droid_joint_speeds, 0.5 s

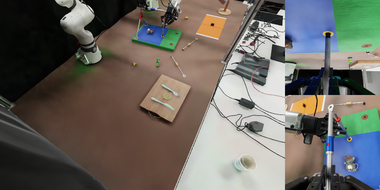R joints 2 -25 72 -145 20 167 56, 219 1 263, 42 40 -81, 14 -91 -38, 12. L joints -22 20 -21 -131 -110 143 -30, 383 34 122, 2 -86 -51, 100 2 0, 12. Camera 880 -1118 845, -31 47 -83, 85 52 -2

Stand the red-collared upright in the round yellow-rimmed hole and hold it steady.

[-0.11, 0.00, 0.15, -0.04, -0.02, 0.12, 0.05, 1.00, 0.00, 0.00, 0.00, 0.00, 0.00, 0.00, 0.00, 1.00]
